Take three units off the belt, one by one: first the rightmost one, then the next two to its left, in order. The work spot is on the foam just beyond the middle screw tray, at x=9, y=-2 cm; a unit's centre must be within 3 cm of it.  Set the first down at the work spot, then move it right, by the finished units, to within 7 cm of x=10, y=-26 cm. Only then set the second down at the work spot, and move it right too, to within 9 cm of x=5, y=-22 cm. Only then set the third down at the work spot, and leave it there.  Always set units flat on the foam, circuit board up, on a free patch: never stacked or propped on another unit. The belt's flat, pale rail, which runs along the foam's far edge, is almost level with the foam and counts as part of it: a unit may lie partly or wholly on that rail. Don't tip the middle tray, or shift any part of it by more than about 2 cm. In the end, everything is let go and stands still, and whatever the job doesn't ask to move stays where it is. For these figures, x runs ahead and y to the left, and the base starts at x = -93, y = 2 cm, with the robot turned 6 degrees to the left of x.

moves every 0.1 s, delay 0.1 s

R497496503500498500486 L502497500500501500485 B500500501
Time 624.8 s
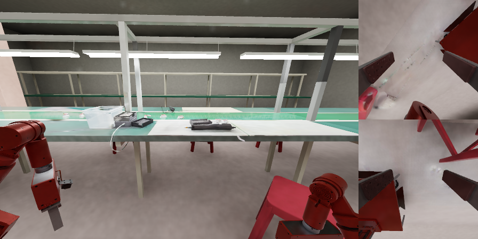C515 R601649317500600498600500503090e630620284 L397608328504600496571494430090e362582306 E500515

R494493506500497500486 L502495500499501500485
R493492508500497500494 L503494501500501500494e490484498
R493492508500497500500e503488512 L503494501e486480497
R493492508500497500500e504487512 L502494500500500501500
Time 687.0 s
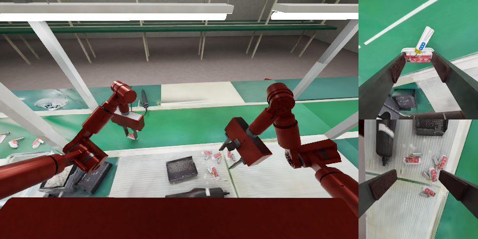C547 R552627311478597494474500597080e608603300 L439644352494600495598504478047e411598306 E500548

L534502495501482496490e511499499
L534502494500482496490e511499499
L534502493500482496490e511499499
L534501492499482496490e511499499
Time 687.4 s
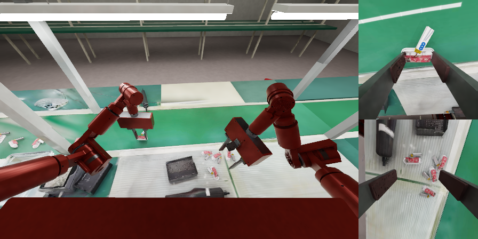C547 R552627311478597494474500597080e608603300 L453645349502600494600498507047e415598306 E500548

L534500491499482497490e512498499
L533500490499482497490e511498499
L533500490498483496490e511499499
L531500490497483496490e511498499
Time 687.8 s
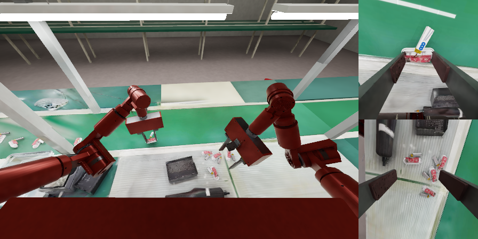C547 R552627311478597494474500597080e608603300 L466645345508599494595494531047e419597305 E500548

L531499489497483497490e511498499
L530498488497484497490e510498499
L528498488496484497490e510498499
L527498488496485498490e510498499
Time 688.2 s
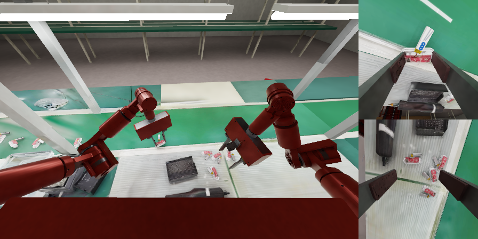C547 R552627311478597494474500597080e608603300 L479645340515598491582492557047e424597305 E500548

L526497488496486498490e509498499
L524497488496486498490e508498498
L522497489496487498490e508499498
L520497490496488498490e507498498
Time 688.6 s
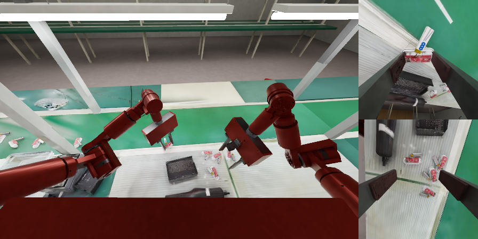C547 R552627311478597494474500597080e608603300 L488644336520597489570494572047e427596304 E500548

L518497490496489499490e506498499
L517497490496490499490e506498499
L515497491497491499490e505499498
L513498493497493499490e504499499
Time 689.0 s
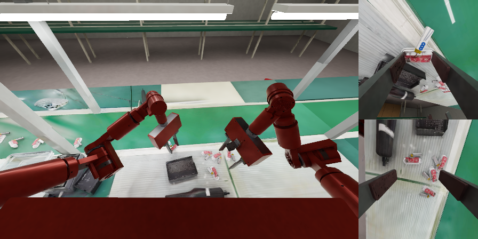C547 R552627311478597494474500597080e608603300 L495643332523596487557497582047e430596304 E500548

L510498494497494499490e504499499
L508498495498495499490e503500499
L506499496499497500490e502500499
L503499498e501499500
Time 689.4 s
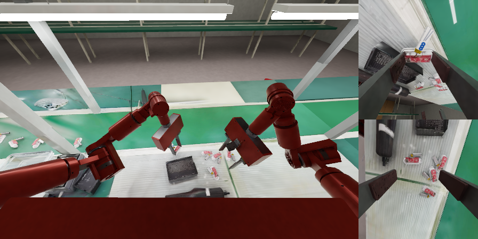C547 R552627311478597494474500597080e608603300 L499642330525596486551499586047e431595303 E500548

Le500500500
hold
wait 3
L500506500
L500512500
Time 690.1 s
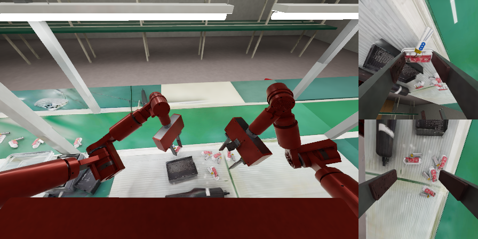C547 R552627311478597494474500597080e608603300 L499643329525596486551499586047e431595303 E500548

L500514500
L500512500e487497507
L500509500e485495509
L498507501
